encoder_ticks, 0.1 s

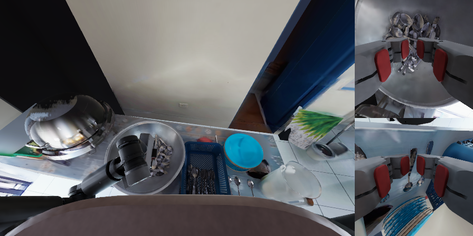R joints -99 90 -15 66 42 -90 -79, 147 -410 20, 45 48 -75, 2 84 55, 20. L joints -97 -112 162 -99 18 116 29, 367 145 228, 29 0 -96, -95 10 -29, 23. Torso joints 279. Base. Head 0 50. Camera 78 0 943, 63 0 -77, 0 -100 0
927,3075,1878,2795,2521,1021,1151,20,945,769,3890,924,2255,3368,2382,23,279,0,0,2048,2048,2620

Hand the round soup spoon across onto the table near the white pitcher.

938,3217,1917,3001,2449,1032,1141,31,945,769,3890,924,2255,3368,2382,31,279,0,0,2048,2048,2620
